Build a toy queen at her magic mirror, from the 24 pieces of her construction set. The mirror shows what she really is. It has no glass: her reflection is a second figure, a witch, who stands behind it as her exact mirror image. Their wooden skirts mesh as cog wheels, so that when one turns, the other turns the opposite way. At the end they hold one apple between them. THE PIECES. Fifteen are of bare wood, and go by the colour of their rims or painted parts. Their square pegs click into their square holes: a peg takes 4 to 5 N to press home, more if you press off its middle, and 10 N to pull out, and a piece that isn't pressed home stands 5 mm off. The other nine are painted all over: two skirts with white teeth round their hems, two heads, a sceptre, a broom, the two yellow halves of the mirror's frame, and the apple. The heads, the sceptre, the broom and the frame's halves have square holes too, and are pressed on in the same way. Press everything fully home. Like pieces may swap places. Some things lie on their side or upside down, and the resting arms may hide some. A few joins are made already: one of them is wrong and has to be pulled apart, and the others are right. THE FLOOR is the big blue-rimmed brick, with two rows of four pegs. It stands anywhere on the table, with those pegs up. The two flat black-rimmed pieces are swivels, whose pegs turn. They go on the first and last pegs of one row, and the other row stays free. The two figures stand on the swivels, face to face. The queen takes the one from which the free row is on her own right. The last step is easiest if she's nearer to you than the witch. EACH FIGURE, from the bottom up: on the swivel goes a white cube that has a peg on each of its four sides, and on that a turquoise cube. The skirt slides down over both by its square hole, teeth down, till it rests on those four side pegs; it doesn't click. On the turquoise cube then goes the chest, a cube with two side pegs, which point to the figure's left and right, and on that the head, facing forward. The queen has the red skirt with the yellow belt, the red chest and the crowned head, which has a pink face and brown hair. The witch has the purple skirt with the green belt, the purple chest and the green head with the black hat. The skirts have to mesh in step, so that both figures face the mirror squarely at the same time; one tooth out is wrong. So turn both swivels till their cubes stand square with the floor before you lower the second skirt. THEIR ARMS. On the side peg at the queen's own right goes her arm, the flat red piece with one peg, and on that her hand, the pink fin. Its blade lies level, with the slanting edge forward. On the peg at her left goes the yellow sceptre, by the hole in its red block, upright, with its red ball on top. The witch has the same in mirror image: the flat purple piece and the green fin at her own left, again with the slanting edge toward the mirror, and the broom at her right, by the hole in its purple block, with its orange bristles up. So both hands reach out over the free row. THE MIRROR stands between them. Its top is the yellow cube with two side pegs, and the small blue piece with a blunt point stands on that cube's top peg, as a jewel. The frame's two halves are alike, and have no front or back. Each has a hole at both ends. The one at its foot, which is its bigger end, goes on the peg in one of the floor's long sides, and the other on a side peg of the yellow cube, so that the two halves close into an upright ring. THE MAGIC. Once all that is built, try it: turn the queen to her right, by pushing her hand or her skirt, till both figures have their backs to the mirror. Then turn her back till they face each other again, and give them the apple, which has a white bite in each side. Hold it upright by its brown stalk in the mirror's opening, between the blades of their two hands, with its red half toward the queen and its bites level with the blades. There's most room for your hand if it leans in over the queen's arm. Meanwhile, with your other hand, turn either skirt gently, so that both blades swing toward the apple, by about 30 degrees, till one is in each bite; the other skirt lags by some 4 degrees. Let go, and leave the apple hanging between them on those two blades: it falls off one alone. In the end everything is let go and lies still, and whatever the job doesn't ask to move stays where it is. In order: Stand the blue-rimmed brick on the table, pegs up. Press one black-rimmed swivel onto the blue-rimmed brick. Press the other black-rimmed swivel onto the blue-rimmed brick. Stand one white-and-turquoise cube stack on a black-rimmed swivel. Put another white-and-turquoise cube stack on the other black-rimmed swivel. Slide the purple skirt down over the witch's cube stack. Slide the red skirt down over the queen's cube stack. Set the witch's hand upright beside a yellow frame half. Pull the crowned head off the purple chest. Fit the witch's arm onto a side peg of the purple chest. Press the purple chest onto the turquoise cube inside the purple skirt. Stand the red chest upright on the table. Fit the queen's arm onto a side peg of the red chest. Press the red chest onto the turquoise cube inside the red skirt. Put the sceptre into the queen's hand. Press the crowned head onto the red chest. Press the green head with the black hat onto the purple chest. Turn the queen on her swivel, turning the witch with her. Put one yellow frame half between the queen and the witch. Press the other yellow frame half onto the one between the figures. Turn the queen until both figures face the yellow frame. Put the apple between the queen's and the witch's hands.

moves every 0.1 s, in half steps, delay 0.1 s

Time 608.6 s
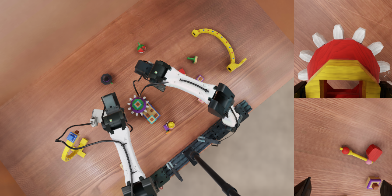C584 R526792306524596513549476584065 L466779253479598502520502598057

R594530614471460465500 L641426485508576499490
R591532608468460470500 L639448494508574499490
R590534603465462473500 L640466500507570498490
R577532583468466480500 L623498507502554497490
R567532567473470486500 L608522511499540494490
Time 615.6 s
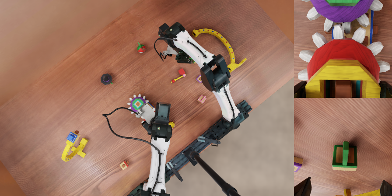C584 R554806332548587491520499598065 L505794254486598517571498570056

L495538496492502501490
L497536498492502501490
L498532496492504501490
L500500500500500500490
hold
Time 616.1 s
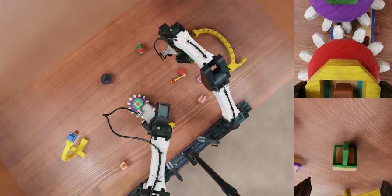C584 R554806332548587491520499598065 L505795255486598517571498570056

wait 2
L498498506
L499496512500498500490
L499492517500498503490
L500490523
L500488526500496503490
L498494522
L497502513500498503490
L495508506498498503490
L495514504
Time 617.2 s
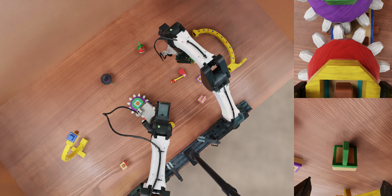C584 R554806332548587491520499598065 L505794256486598517570497571056

L496518499495498504490
L494524495492498504490
L493528492491500505490
L493530492492500504490
L494530495494500505490
L494530495492500504490
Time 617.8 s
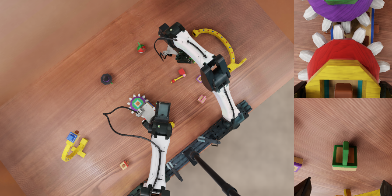C584 R554806332548587491520499598065 L505795256486598517570497572056

L500500500500500500490
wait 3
L501498506
L501496511502498501490
L502494517500496503490
L500490523500494503490
L500488526502496504490
L500494520502496504490
L499500512499498504490
L497506508
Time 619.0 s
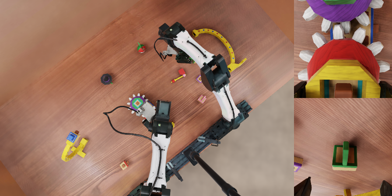C584 R554806332548587491520499598065 L506795256486598516568497573056

L496510505496500505490
L494514501495500506490
L494520498494500505490
L494522495494500505490
L494526495494500505490
L494530495494500505490
L494530495494500505490
L500500500500500500490
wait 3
L501498506500498500490
L501496511502496501490
L502494517500494503490
